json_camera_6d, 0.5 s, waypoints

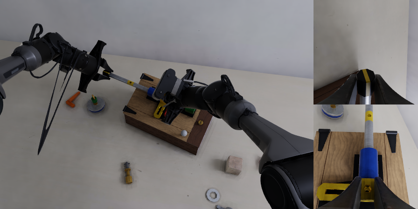R 23 -27 715, -52 -7 85, 45 -87 20, 14. L -164 -103 795, 48 19 85, 39 -92 -2, 20. Camera 697, 0 -60 -80
{"right": {"position": [0.023, -0.027, 0.715], "rotation": [-0.729, -0.487, -0.481, 0.447, -0.871, 0.205], "gripper": 0.014}, "left": {"position": [-0.164, -0.103, 0.795], "rotation": [-0.784, -0.340, 0.519, 0.389, -0.921, -0.017], "gripper": 0.020}}

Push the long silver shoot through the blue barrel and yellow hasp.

{"right": {"position": [0.023, -0.027, 0.715], "rotation": [-0.729, -0.487, -0.481, 0.447, -0.871, 0.205], "gripper": 0.000}, "left": {"position": [-0.151, -0.098, 0.788], "rotation": [-0.783, -0.340, 0.521, 0.389, -0.921, -0.016], "gripper": 0.000}}
